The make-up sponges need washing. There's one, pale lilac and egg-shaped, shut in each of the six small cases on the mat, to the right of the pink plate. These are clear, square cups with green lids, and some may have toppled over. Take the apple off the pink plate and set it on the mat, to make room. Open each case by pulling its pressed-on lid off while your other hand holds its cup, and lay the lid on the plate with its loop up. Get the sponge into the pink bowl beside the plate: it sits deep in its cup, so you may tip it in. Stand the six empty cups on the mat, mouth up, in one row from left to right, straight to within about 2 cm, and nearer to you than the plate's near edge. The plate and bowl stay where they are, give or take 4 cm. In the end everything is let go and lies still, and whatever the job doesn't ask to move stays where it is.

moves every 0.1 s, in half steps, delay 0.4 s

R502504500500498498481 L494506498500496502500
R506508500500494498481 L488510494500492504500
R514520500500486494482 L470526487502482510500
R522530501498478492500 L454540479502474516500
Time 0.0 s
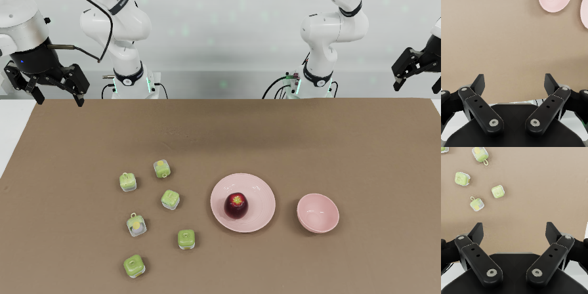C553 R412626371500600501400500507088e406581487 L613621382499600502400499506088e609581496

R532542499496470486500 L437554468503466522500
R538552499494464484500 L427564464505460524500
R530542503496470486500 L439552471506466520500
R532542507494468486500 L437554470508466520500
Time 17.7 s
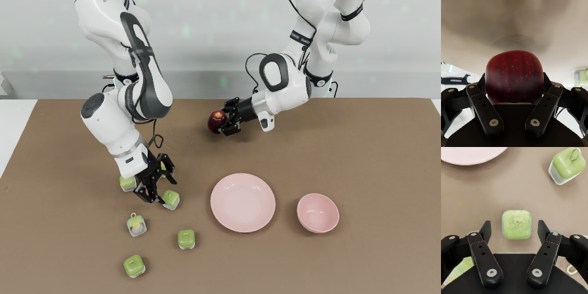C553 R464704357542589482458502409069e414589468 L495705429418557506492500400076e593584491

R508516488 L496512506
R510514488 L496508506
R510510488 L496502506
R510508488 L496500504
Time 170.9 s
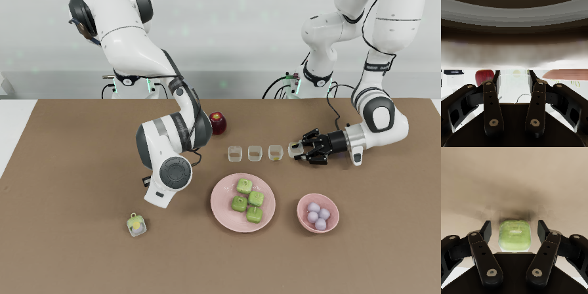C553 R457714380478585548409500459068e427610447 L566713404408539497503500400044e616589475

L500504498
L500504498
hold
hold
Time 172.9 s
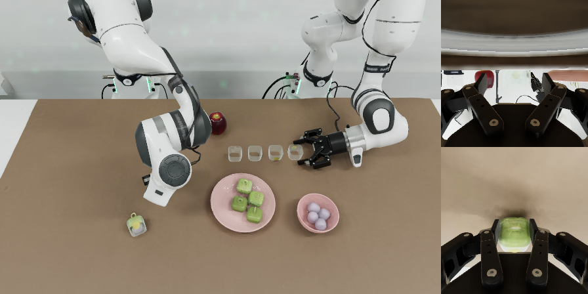C553 R456713380478585548409500459045e427609448 L565714403408539497503500400085e616590474

R500500500
R500500500
R502500500
hold
R500490500 L500496502
R500478500 L500492502
R506450500500498496490 L500486502
R510422500498498494490 L502478502
R522398505496494486490 L504468502
R532386511495492478490 L504458502
R532402515497490476490 L504458502
R539418523495488468490 L504450502
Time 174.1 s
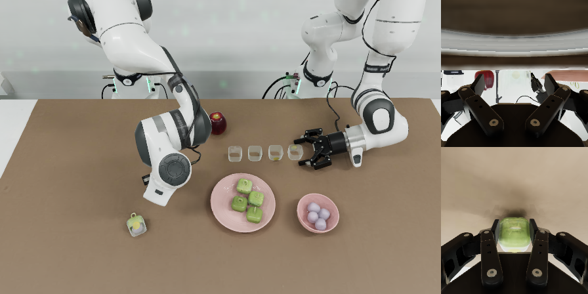C553 R456712380478585547409500459045e427608449 L565714403408539497503500400088e616590474

R545434529493484460490 L502446506
R553452531489480454490 L496440506504502498500
R553462533485478452490 L492438506504504496500
R551470535483478452490 L484440506504506496500
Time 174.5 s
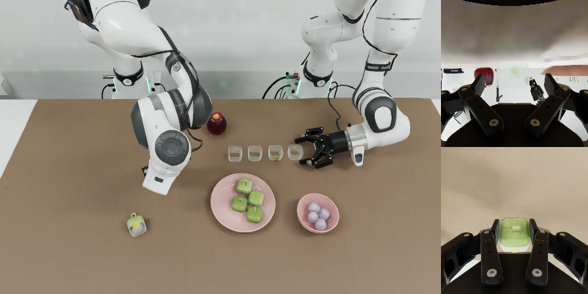C553 R460698378483589542410503456045e425603454 L566711403408538497503498400088e616589475

R551476537481478452490 L478444503506508494500
R549478537479478451490 L468452501506510494500
R547480537477478451490 L460460497506512492500
R547480537475478453490 L450468493504514492500
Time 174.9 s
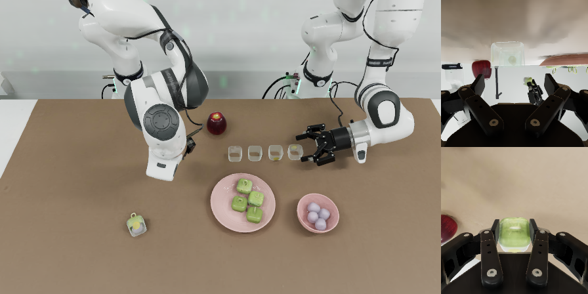C553 R468691379498594534417518447045e422596460 L565704401407537497503498400088e615587479

R547478537473478455490 L444476491504514492500
R547476535471478457490 L442482487504514492500
R547476535469478457490 L440488483506514492500
R545476533467478457490 L441494479506514492500
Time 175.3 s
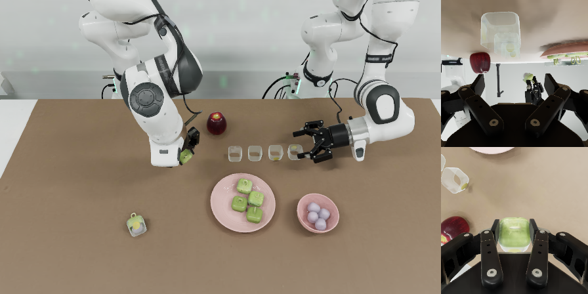C553 R477689381517595524429529436045e419589469 L559697400407537499500498400088e613586482

R543476531467478459490 L439498473506514492500
R543474531465480461490 L439504471504514492500
R545474529465480461490 L439508469504514492500
R545472527463480463490 L439508469506514494500
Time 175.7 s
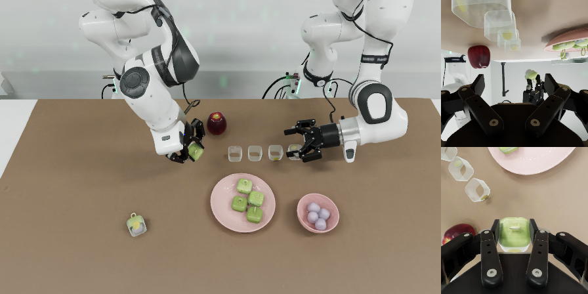C553 R485688384535593513443533424045e417585478 L550693398407537505494497400088e610586482

R545472527461482463490 L439508469506514494500
R547472525461482465490 L439508471506514492500
R549470525459484465490 L441510473504512492500
R551470525459484467490 L445510477504512492500
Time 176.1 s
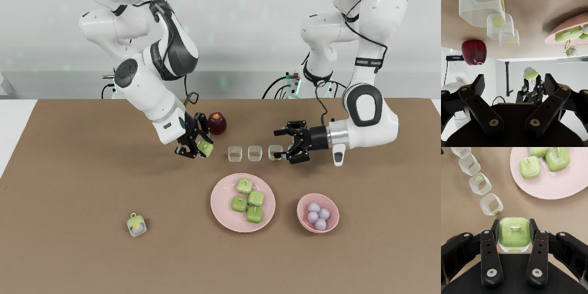C553 R493686386553585502458529414045e416582485 L540690395408537510488497401088e609587479

R555468523459486469490 L448510479504510492500
R570472518463488473490 L456510483504508492500
R576474512469490477490 L464510485504508492500
R568478506478492483490 L476512487504506492500
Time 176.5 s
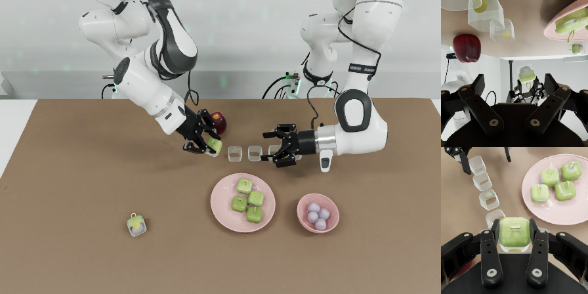C553 R500685389567573492469518406045e416581489 L530689392408537515483498401088e607589474

R564484498486494488490 L484512490504504492500
R560490489492496490490 L490512492502504492500
R562492484494498492490 L492512492502504492500
R563492478494498492490 L494512494502502492500
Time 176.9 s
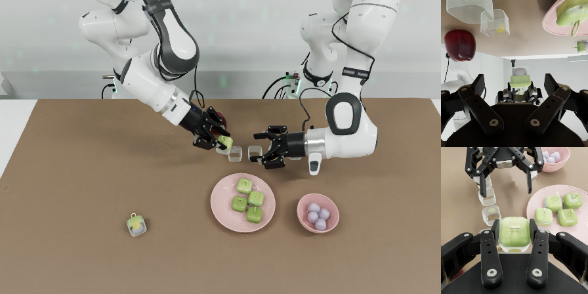C553 R508683391576562484476504403045e417581490 L523688390409536518480498402088e605591471

R559492477496498492490 L494512492502502492500
R553492477496498490490 L496512494504502492500
R547492479498500490490 L496512494504502492500
R547492479498500492490 L496512492504502492500
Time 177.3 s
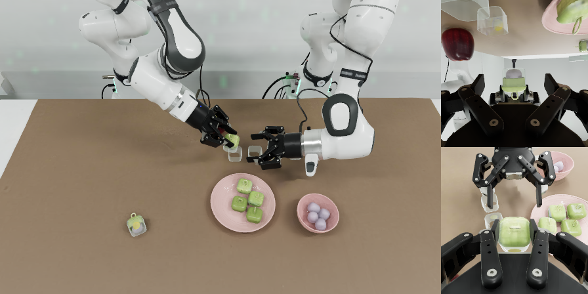C553 R513683392577561483478501403045e418581490 L521688390409536519479498402088e605592470

R546490481498500492490 L494512492504502492500
R548490481496500492490 L494512492502502492500
R544488483498500492490 L496512492502502492500
R538488483498498492490 L498510492502502494500
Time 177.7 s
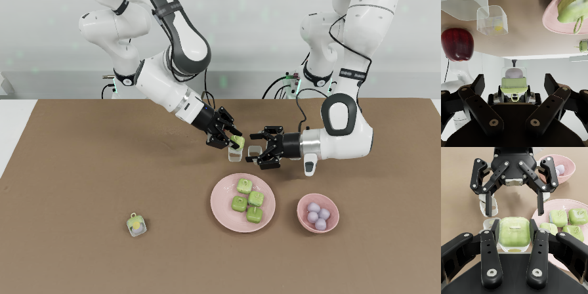C553 R517683391578560483478500402045e419582487 L520688390409537519479498402088e604592470

R532488485498498492490 L500510492504502494500
R528488485498498492490 L500510492504502494500
R528488487498498494490 L500510492504502494500
R528488487498498494490 L500510492504502494500
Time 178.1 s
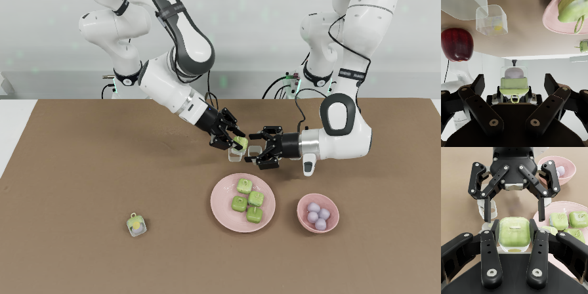C553 R519684391578560482478500403045e420583486 L520689390409537519479498402088e604592470

R528488487498498494490 L500510492502502494500
R528488487498498494490 L500508494502502494500
R526488487498498494490 L502506494
R524490489498500494490 L504504496
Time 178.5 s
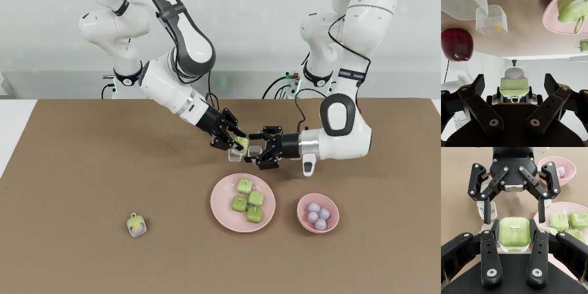C553 R520684391578560482478500403045e421583485 L519689390409537519479498402088e604592470

R518496492 L506504498
R512498494 L506504498
R510496496 L506504498
R508496496 L506504498
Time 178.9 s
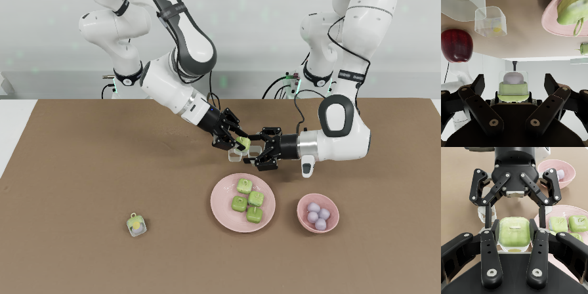C553 R521683390579559482478500402045e421583485 L519689390410538520478499402088e604592469

R508494496 L506504498
R508494496 L506504498
R508494496 L504502498
R508494496
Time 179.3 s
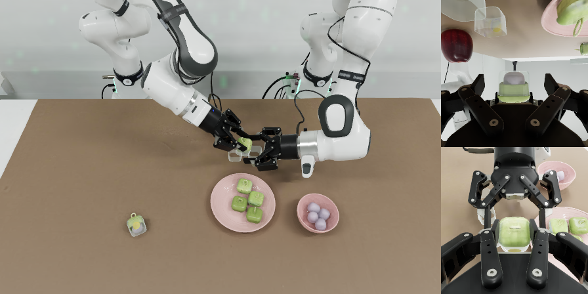C553 R522683389579559482478500402045e421583484 L519689390410538520478499402088e604592469

R508496496
R506496498
R504498498
hold
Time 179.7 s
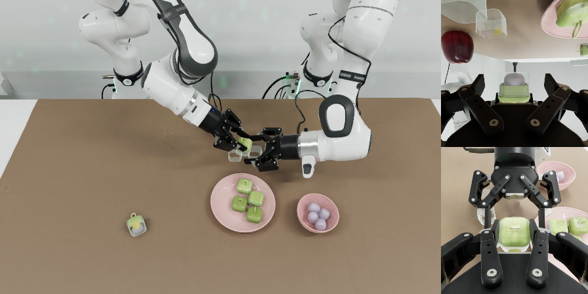C553 R522683389579558482478500402045e421583484 L520690389410539520478500402088e604592469

hold
hold
hold
L500500500500500500460
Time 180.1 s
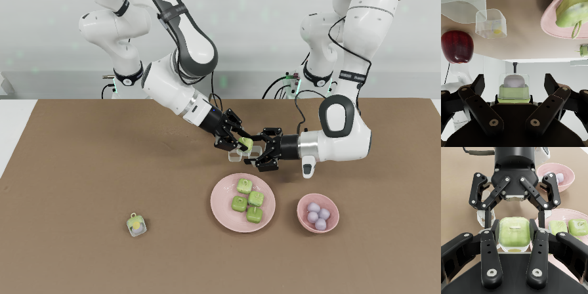C553 R523682389580558482478500402045e421583484 L519690389410539520478500402088e605593469

L500500500500500500460
L500500500500500500460
L500500500500500500460
L500500500500500500467
L500500500500500500473
L500500500500500500476
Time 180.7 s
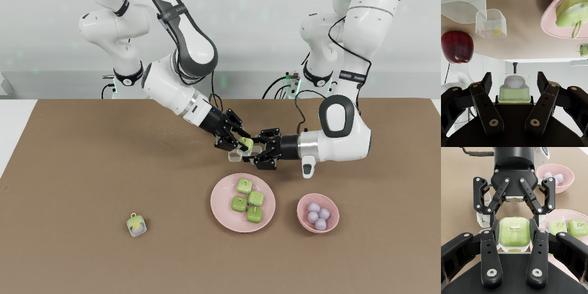C553 R523682389580557482478500403045e421584483 L519690389410539520478500402061e605593469

L500500500500500500476
L500500500500500500476
hold
hold
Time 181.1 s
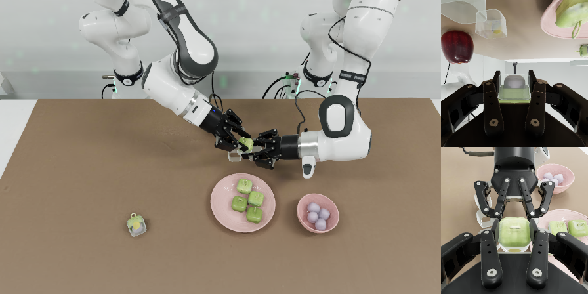C553 R523682389580557482478500403045e421584483 L519690389410539520478500402044e605593469

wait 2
R500494500 L500502500
R500486500 L500504500
R500468500 L500510500
R500450500 L500516500
R498438490 L514520498
R496428482498500500490 L526522499
R489446460496502502490 L550514491
R479474439494502504490 L572504482
R475496445496502506490 L569494480
R476522435496504506490 L571486468498500504490
R480540425496504506490 L567486460
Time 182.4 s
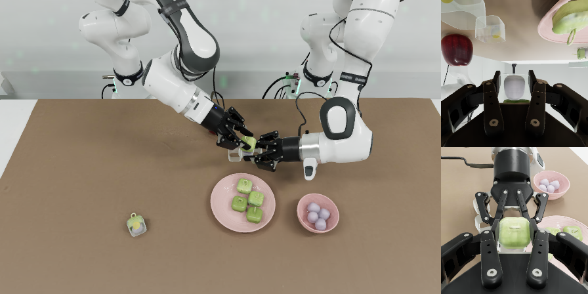C553 R525676386580557481478498403045e421583484 L521692388410540520479501402044e605593468

R482550414492502508490 L569486454498500504490
R488544428494500506490 L551488463
R488544424492500506490 L549490455500498504490
R486542420492500506490 L547490445
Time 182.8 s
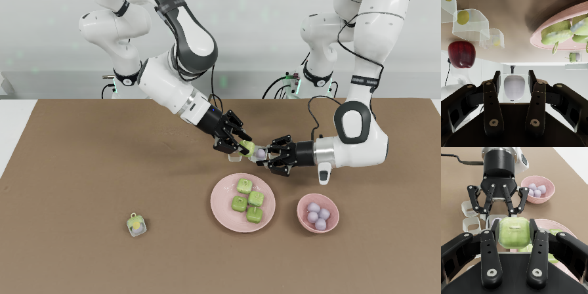C553 R522674378579556476475494403045e421584481 L532692384411541518480501402044e608594467

R484542412490500506490 L554490435502496504490
R488532428492500506490 L543490447
R488536426492500506490 L545490443
R488538424490500506490 L547492439502498504490
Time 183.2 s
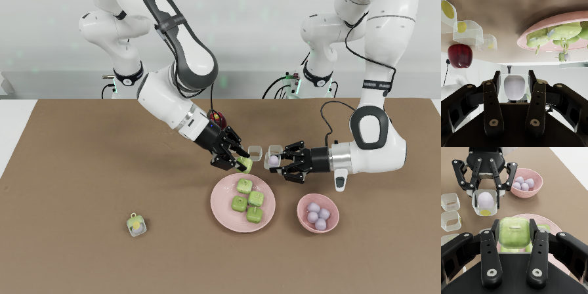C553 R520680368577557473474490404045e423588473 L541692377410541516482499402044e611596464

R486542418490500506490 L552490429
R488534432492498506490 L543490443502498504490
R489538440494498504490 L545490441502498504490
R489540446494498504490 L548490437502498504490
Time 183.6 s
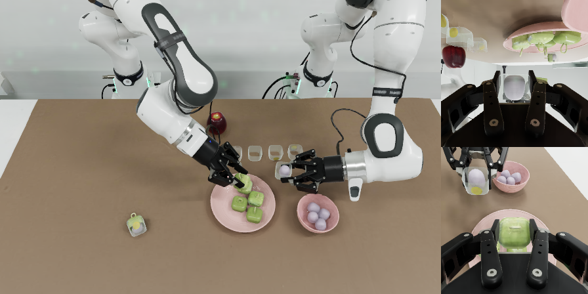C553 R519686358576557469472486405045e425593466 L548691368410541513485500401044e613599460

R489544448492500504490 L554488429500498504490
R491534458494500504490 L543486443
R495538468 L541488445500500504490
R497536478 L535490451502500502490
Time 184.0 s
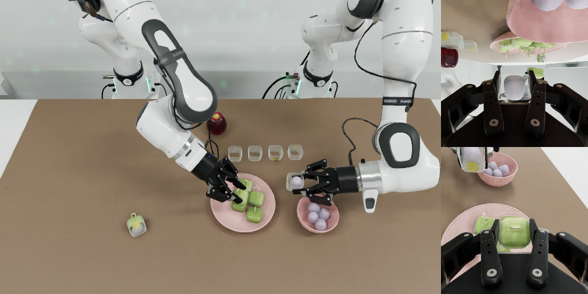C553 R518691349575558466472482406045e426598459 L555691358409541511488500401044e616604455

R496536484 L533488455502500502490
R496532486 L529488459
R496528488 L523488469500500504490
R496524490 L519488476
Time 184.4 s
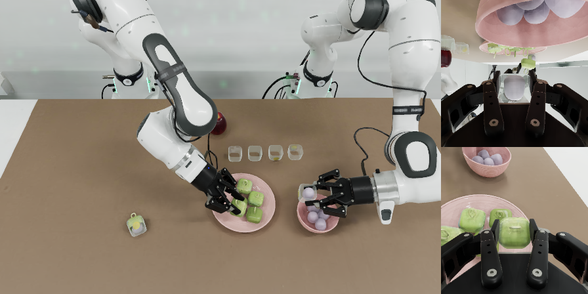C553 R517698344573558465472479406045e428603454 L562690349409540508491500400044e619609451

R496520492 L512488484
R496518492 L510486490
R498516492 L510486492
R498514494 L508486496458520505490
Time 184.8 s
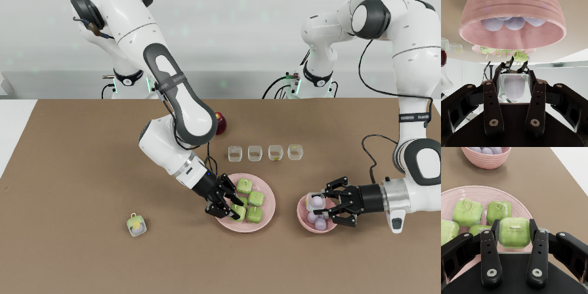C553 R517703343573559465472479406045e428606452 L566690343409540507493500400044e620614448

R498514494 L506488498416540508490
R498512496 L504488502420538508490
R498512498 L500488502404546512490
R498510498 L498486502386552513490
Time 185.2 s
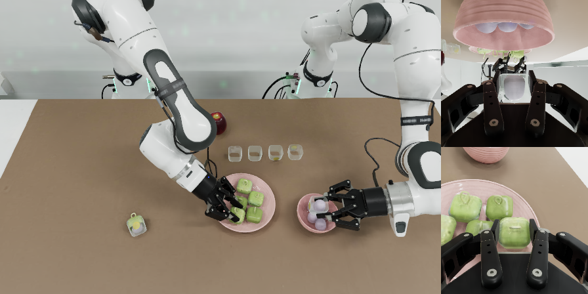C553 R517707342573559465472478406045e429607450 L567690341409540506493498400044e621616446

R498510500 L498486502372558515490
R498510500 L498488502398546512490
R496510500 L500488500392548511490
R496510500 L498490498380552511490
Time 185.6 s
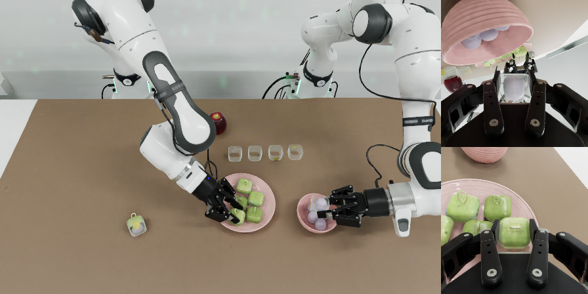C553 R517707342573558464472478407045e429608450 L568690341409541507475458413044e621616446

R496510500 L498490498368556513490
R496510500 L496490496396544511490
R496510500 L498490498392546511490
R496510500 L496492498380552511490
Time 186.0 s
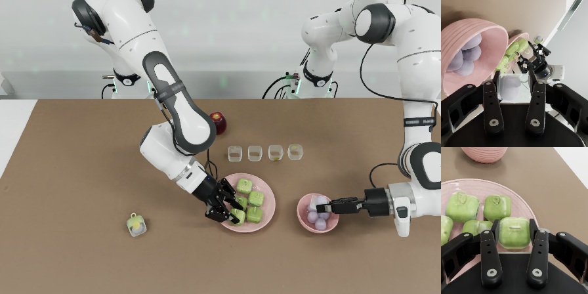C553 R517707342573558464472478407045e429608449 L568690341409540508461419457044e623617446

R498508502 L496492498368556513490
R498508502 L496490498396544511490
R500504504 L496492500392546511490
R502494500500500500514 L496492500380552511490
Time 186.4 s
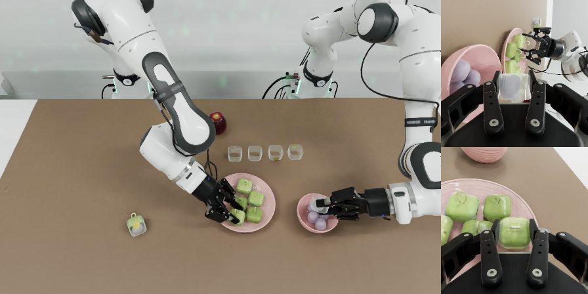C553 R517707341573558464472478407045e428608449 L568690341409540508462409517044e625617446

R500492500498500500509 L496492500368556513490
R500492500498500500509 L496492500396544511490
R500490500 L496492502436528508490
R500486498 L496494502468514505490
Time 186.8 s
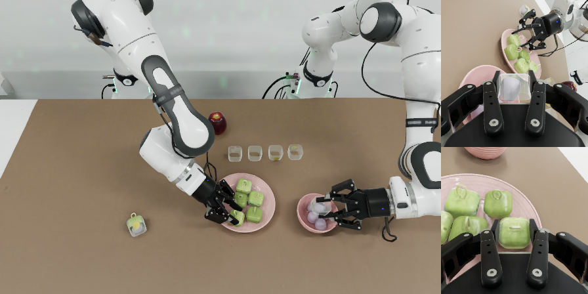C553 R516709342574558465472478406045e428609448 L569690341409540508477434572044e626617447

R500484498 L494494502482508504490
R500482498 L492492502488504502490
R500482498 L492492502490504502490
R500482498 L494492502492502502490
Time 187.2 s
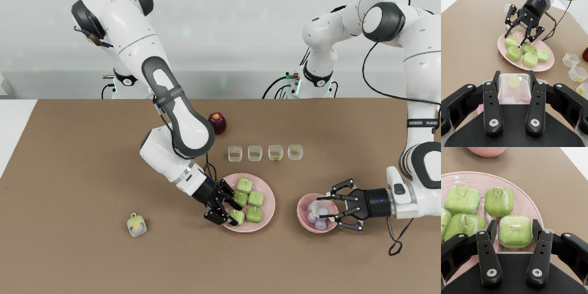C553 R516711342573558465473478406054e428610448 L569690341408540507496474596044e628618447

R500482498 L494492504492504502490
R500482498 L496494504492502502490
R500484498 L496492504492504502490
R500488500 L494492504492502502490
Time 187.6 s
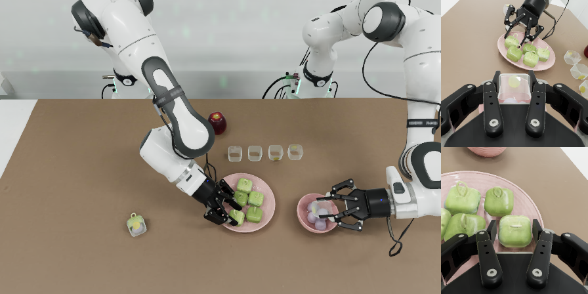C553 R516710342573558465473478406054e428610448 L569690341408540507498477597044e628618447

R498490504 L494492504494504502490
R498492504 L494492504494502502490
R498494506 L494492504494504502490
R498494506 L494492504494502502490
R498494506 L494492504494502502490
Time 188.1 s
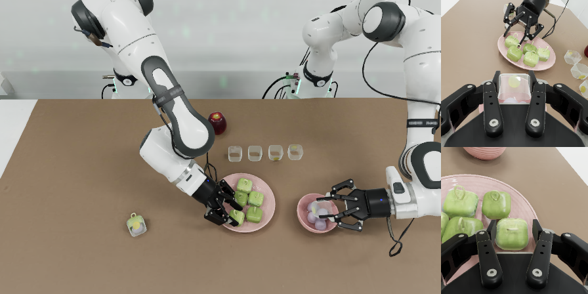C553 R517709341574558464472478407054e428610448 L569690340409540507498477597044e628618447

R498494506 L494492504494502502490
R498494506 L494492504494502502490
R498494506 L494492504494502502490
R498494506 L496492504494502502490
R498496506 L498494504
R496498506 L500496504
R496502506 L500498504
R496504506 L500498504
R496504506 L500498504
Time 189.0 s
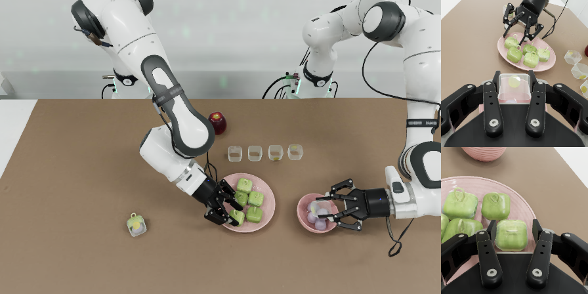C553 R517708341574557464472477407054e428609448 L568689340408539507499479598044e628618447

R496504506 L500498504
R496498506 L500498504526490499490
R498492506 L500498504550478497490
R494478504502502500500 L500496502592460492490
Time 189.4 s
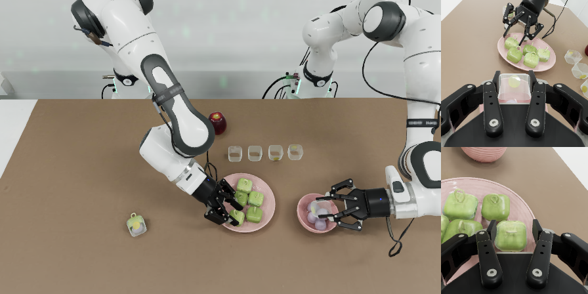C553 R517708341574557464472477407054e428609448 L568689340408539507499479598044e628618447

R490468502504502502500 L500496502620448491490
R478456501508506502500 L500494500634442489490
R480466504508504504500 L498490500604454493490
R472462505510506504500 L496486500608454493490
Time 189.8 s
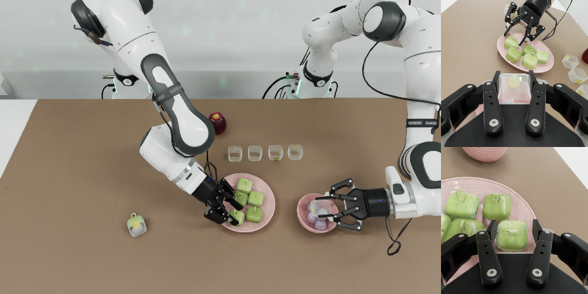C553 R517708341574557464472477407054e428609449 L568689341408539507493467594044e628618447

R460464507514510506500 L494482502620448493490
R448460507516514508500 L496482502632442493490
R458470507514510506500 L496482500604456495490
R450476509516514508514 L496482500608454495490
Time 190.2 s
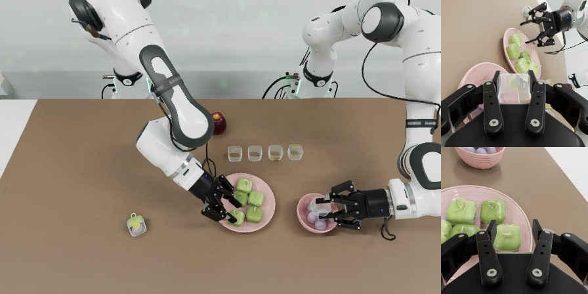C553 R515702341573558463470478407054e427605451 L569691341409540507470423557044e627617447

R440482511518518508514 L496482500618448493490
R426490508522522511513 L496482498618448493490
R418494508522526511500 L494480498610452495490
R416496508522528511500 L496482510578466498490
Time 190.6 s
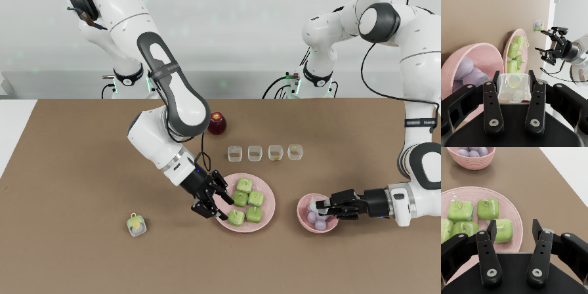C553 R508696340569561461464483408055e425601455 L569691341409540507459409497044e625617446

R418500508522528511500 L500484520552478499490
R418502508522528511500 L507488550540480501490
R420502508520530510500 L512490574540478501490
R444502507514522508500 L510488570532482501490
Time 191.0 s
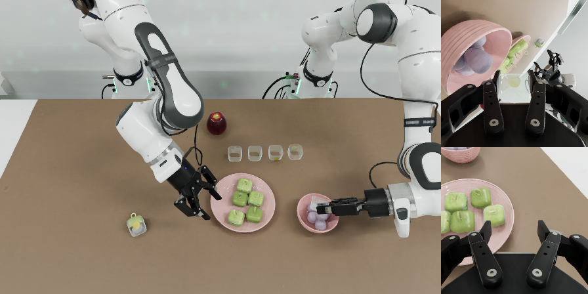C553 R497694340562567460454490412068e424597460 L569691341409541507463428441044e624616447

R450502507512520508500 L514486580532480501490
R450500507512520508500 L518486584534476501490
R454502505510520508500 L516488574532476501490
R448500503510522508500 L518492580536474499490
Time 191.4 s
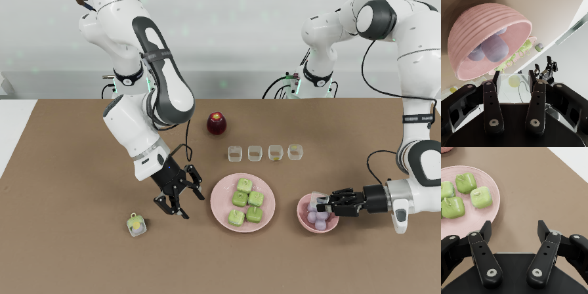C553 R484694340554573458442496419068e423594464 L570693346409540507468442425044e623613449

R444500503510522508500 L518492584538472499490
R452498503510520506500 L514490572534474501490
R448498503510522506500 L516490578534474501490
R444498503510524506500 L518490580536472501490
